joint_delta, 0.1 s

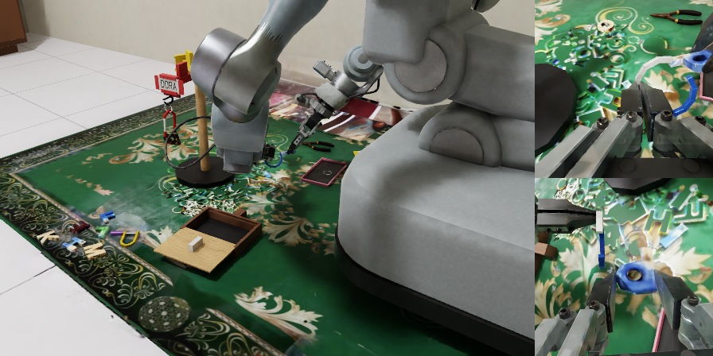R joints -60 44 -26 99 63 -19 10, 322 -66 97, 38 52 -76, 39 -84 -37, 35. L joints 45 -49 43 -78 -28 -13 11, 367 0 101, 38 -79 -49, -91 -42 -4, 3. Camera -365 993 696, 51 -71 -48, -81 -58 -1

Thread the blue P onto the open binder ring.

R500500500500500500500465 L498487508519534470488497
